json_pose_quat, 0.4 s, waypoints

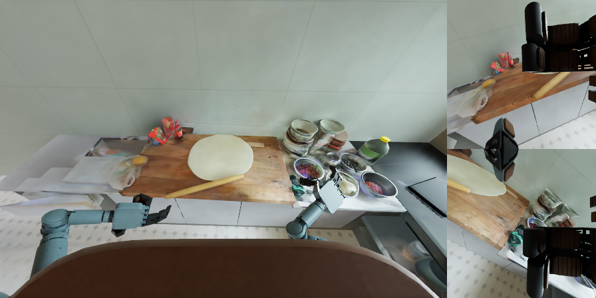R 470 -429 237, 67 27 -69, -26 96 12, 145, tips -79 -43 124, -126 -204 91, -101 -217 86, -14 -82 62, 5 -92 53. L 375 370 169, 85 32 -42, 31 -95 -9, 147, tips -81 47 121, -118 210 87, -92 222 82, -12 82 61, 8 91 53. Base. Camera 60 2 859, 71 -1 -71, 0 -100 0
{"right": {"position": [0.470, -0.429, 0.237], "rotation": [0.380, -0.099, 0.914, 0.107], "gripper": 0.145, "thumb": [-0.079, -0.043, 0.124], "index": [-0.126, -0.204, 0.091], "middle": [-0.101, -0.217, 0.086], "ring": [-0.014, -0.082, 0.062], "little": [0.005, -0.092, 0.053]}, "left": {"position": [0.375, 0.370, 0.169], "rotation": [0.120, -0.837, -0.110, -0.523], "gripper": 0.147, "thumb": [-0.081, 0.047, 0.121], "index": [-0.118, 0.210, 0.087], "middle": [-0.092, 0.222, 0.082], "ring": [-0.012, 0.082, 0.061], "little": [0.008, 0.091, 0.053]}, "base": [0.000, 0.000, 0.000]}

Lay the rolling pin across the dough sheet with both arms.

{"right": {"position": [0.470, -0.430, 0.237], "rotation": [0.380, -0.098, 0.914, 0.106]}, "base": [0.020, 0.004, 0.000]}
